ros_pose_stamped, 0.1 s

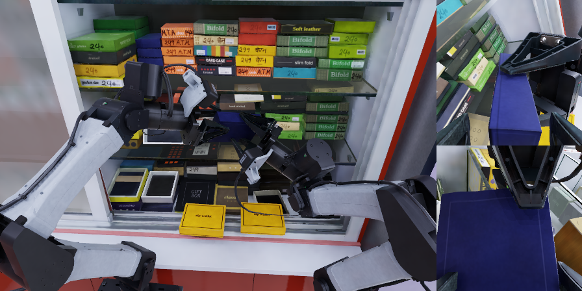R 218 6 376, 30 84 45, -23 -40 89, 68. L 193 51 405, 50 -83 -25, -83 -39 -39, 59. Camera -383 -9 664, 87 9 -49, 11 -99 0
right_pose: {position: {x: 0.2182, y: 0.0064, z: 0.3759}, orientation: {x: 0.069, y: 0.518, z: 0.833, w: 0.181}}
right_gripper: {position: 0.0675}
left_pose: {position: {x: 0.1926, y: 0.0511, z: 0.4048}, orientation: {x: 0.593, y: -0.522, z: 0.585, w: 0.184}}
left_gripper: {position: 0.0592}

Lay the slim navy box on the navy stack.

right_pose: {position: {x: 0.2182, y: 0.0064, z: 0.3759}, orientation: {x: 0.069, y: 0.517, z: 0.833, w: 0.181}}
right_gripper: {position: 0.0277}
left_pose: {position: {x: 0.1918, y: 0.0510, z: 0.4067}, orientation: {x: 0.591, y: -0.522, z: 0.587, w: 0.183}}
left_gripper: {position: 0.0599}
